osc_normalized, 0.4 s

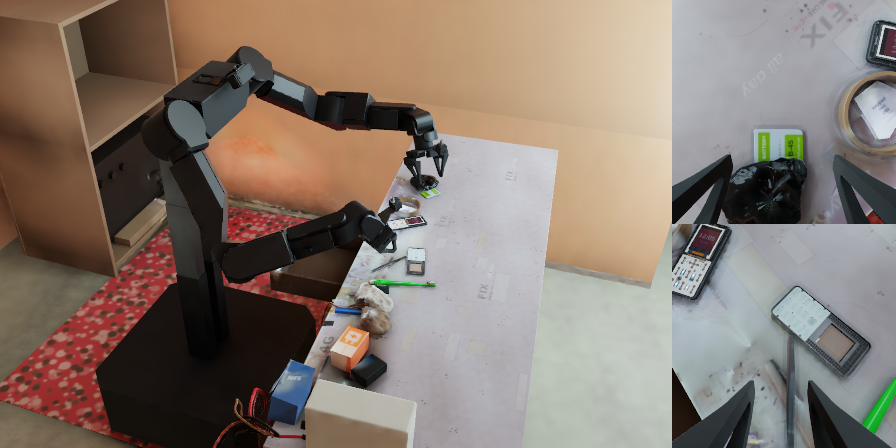R 525 -55 60, 35 50 -79, 82 -58 -1, 41. L 548 331 65, 31 -28 -91, -67 -74 0, 79. Camera 900 -1533 1167, -28 78 -56, 94 33 0

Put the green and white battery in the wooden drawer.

[0.005, -0.002, 0.007, 0.000, 0.000, 0.000, 0.15, 0.000, 0.000, 0.000, 0.000, 0.000, 0.000, -0.59]
